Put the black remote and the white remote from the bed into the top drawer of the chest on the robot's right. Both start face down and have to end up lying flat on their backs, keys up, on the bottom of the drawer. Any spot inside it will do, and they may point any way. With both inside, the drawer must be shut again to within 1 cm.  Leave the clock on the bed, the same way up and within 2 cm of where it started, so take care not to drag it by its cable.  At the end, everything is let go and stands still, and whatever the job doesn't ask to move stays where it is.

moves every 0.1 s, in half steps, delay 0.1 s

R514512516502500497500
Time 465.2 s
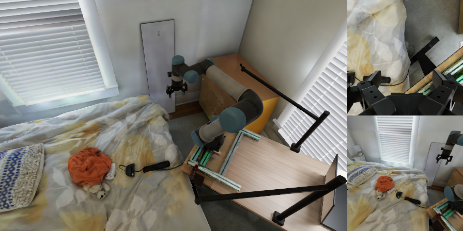C549 R511741502499600498596502528085

R526526531503500492500
R550550556505500484500
R563564569507500478500
R582582588507498474500
R588588596508498472500
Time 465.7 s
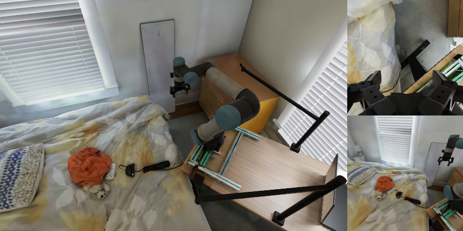C549 R520749512508600503596491528085

R595594601509498470500
R595594601510500469500
R595594601508500469500
R593594600508500469500
R594594598508498469500
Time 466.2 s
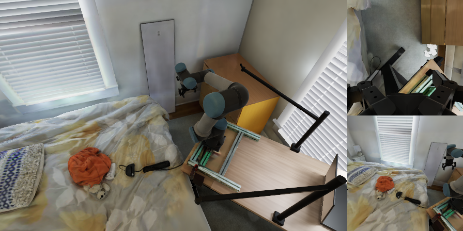C549 R540768535530595511591468527085

R594596598509498470500
R596594599509498470500
R594594598509500470500
R594594598508500469500
R593596597507500471500
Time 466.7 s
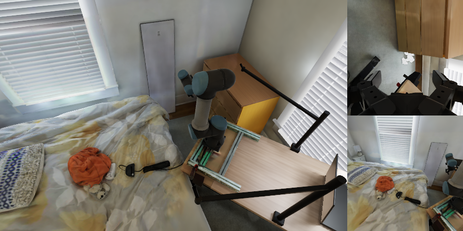C549 R561788559551584519581446524085

R595596596507498471500
R593592597508498469500
R594592598508498469500
R593592600509500470500
R594592598509500470500
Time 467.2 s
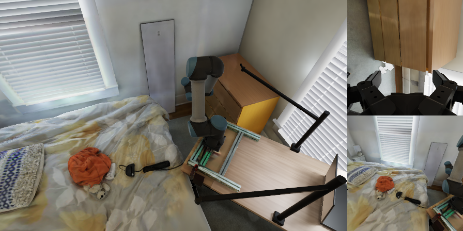C549 R581808582568568526566427520085

R591592598509500470500
R591592598508500469500
R591592598507498471500
R592590594507498471500
R591588591508498472500
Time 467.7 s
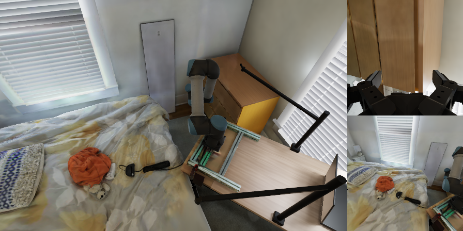C549 R602828605582549531547413514085

R587584586507500474500
R583580581508500477500
R581572573506502480500
R580568568505502482500
R578562559504502483500
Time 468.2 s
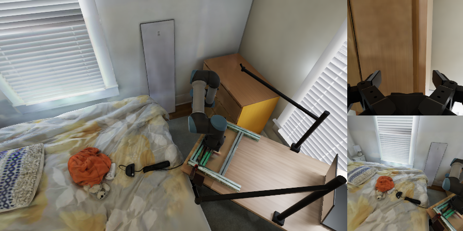C549 R621844625589530534530405507085

R578560557504500483500
R565552546503500488500
R554544539502500489500
R529526518
R514516504
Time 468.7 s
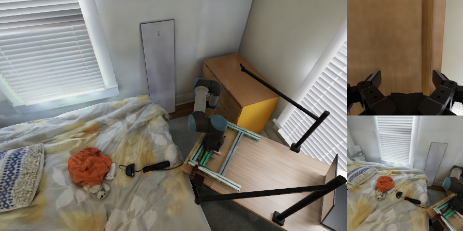C549 R635854637592519535519402503085

R500508496
R500506496
R500506496
R499506497
R501504498
hold
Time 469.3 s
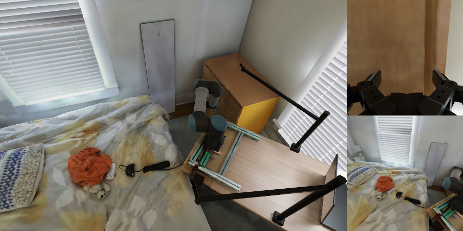C549 R636856637592519535519402504085

hold
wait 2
R513504506
R527508510
R536510514497500501500
R536510514
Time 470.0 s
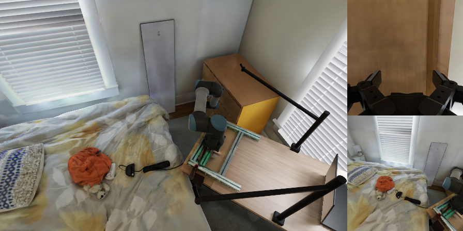C549 R639857638592519535519402504085

R530508512
R523506508
R517504506
R516504505
R511506505
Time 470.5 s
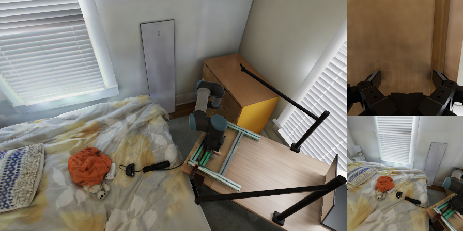C549 R644858640592520535519402505085

R508508503
R505508503
R507508504
R494506498
R483506494
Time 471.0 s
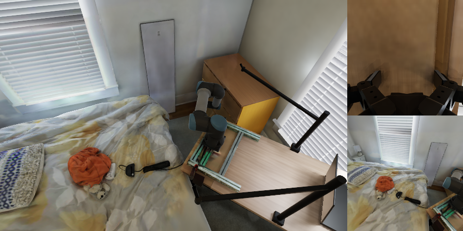C549 R646859641592519535519402505085

R459506483496500507500
R443506478494500513500
R500500500500500500500
R500500500
R539500517503500492500
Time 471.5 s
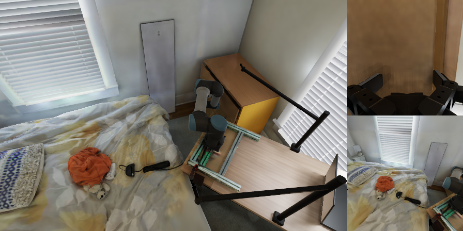C549 R641858639591523534522403505085

R522502510
R523500508
R530496517
R519494512
R525494516
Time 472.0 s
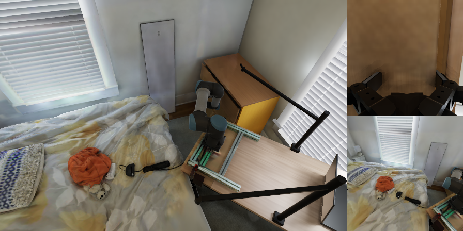C549 R643859639592521534520402505085

R522492514
hold
R501496503
R502494504
R502494504
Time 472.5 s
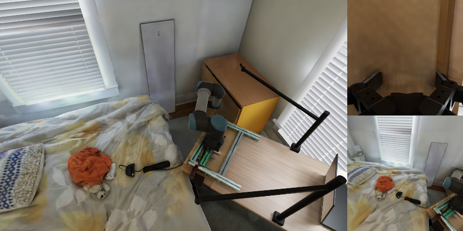C549 R646859641592520534520402505085

R501496503
R501496503
R493496496
R486496491499500502500
R482500491
R484502495
R486502496
R484502495
R478502493498500503500
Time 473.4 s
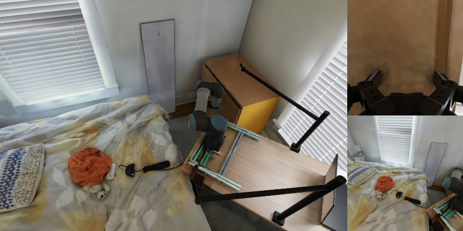C549 R643859640592521534520402505085

R472502492
R461502487497500505500
R456502484497500508500
R446502480495498511500
R442502480494498513500
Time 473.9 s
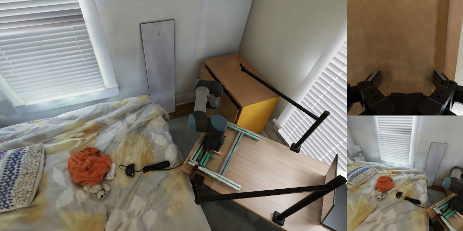C549 R637859637591525534524403506085

R432502476493498515500
R426502474494500517500
R414500471492498521500
R409500468489498524500
R401500466490498527500
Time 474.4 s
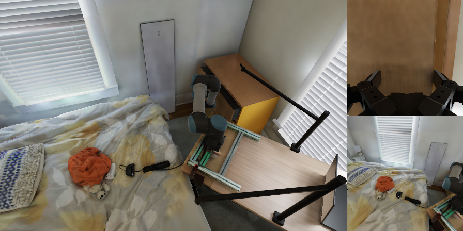C549 R622858632587538532537408511085

R398500466490500527500
R395500464492498523500
R393500463493498519500
R392502462495498516500
R394502461493498515500
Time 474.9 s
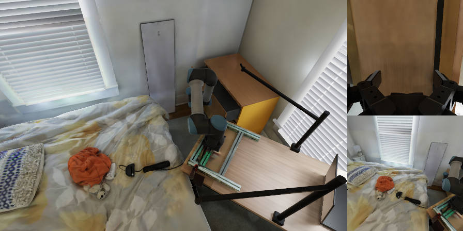C549 R600858624578555530552416517085

R405502466494498513500
R418502472496498510500
R432504476
R438504477498498503500
R460504484
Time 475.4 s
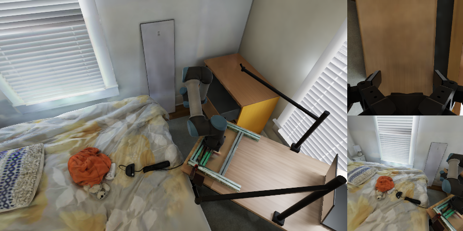C549 R583857618574560529558420518085

R478504490
R492504497
R494504498
R494504498
R494504498
R494504498
R494504498
R494504498
R494504498
R494504498
R494504498
R494504498
R495482497497498505500
R495460497496498510500
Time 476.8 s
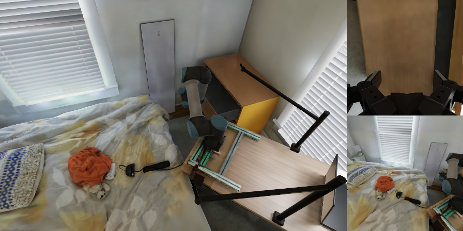C549 R580857616574561528558421519085

R482430479490498522500
R470414465488500530500
R452394438485498542500
R442384427484498547500
R424396407484492544500
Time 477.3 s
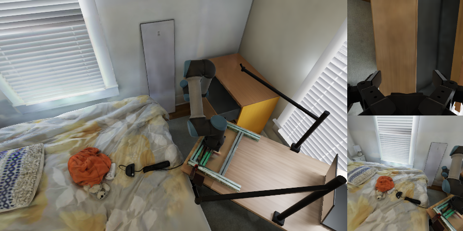C549 R573840609558578523573437526085

R415412399483486539500
R401442387485478528500
R396456384485474524500
R391476381488470519500
R391480381489470517500
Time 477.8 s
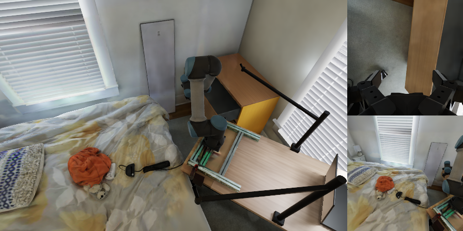C549 R553824585533592518582462544085

R389484380490468515500
R388482379489468514500
R389484380489468514500
R391484381489470514500
R395486379490470515500
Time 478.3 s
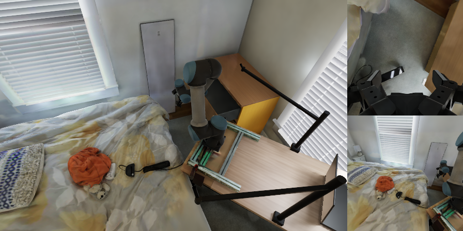C549 R528820558518597516572476565085

R399486376490468515500
R403488372490468515500
R409490371490468512500
R416494368491468514500
R421498367492466512500
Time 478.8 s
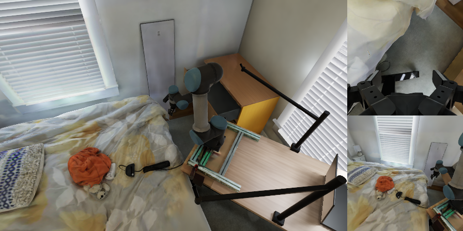C549 R506817531503599512556489582085

R428500364492466512495
R433502363492466512495
R443504362495468511493
R451508360495468511500
R461512359496468510494
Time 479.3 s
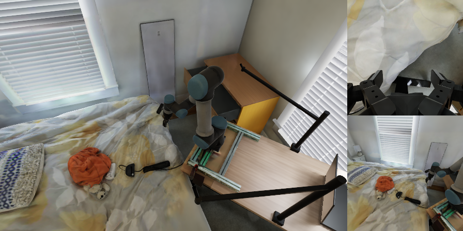C549 R491818501491599506534498594079

R469514359496466510500
R480518359499468509492
R488522359499468509500
R496526360500470507491
R499528360498468506500
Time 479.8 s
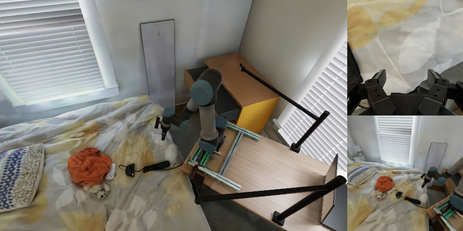C549 R485821470483599501510500600069

R504528360500470504492
R504528360500470504500
R503526365501470506492
R503526372501472506500
R503522398501476506494
